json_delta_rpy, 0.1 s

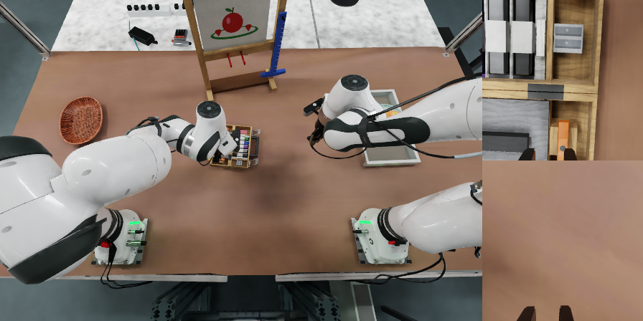R 343 -291 117, 0 -1 -100, 56 -83 0, 19. L 303 126 72, 1 2 -100, -100 7 -1, 23. Camera -58 18 928, 36 1 -93, 0 -100 -1

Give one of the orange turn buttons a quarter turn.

{"right": {"grip": 0.23}, "left": {"position": {"x": -0.9, "y": -0.2, "z": -3.0}}}
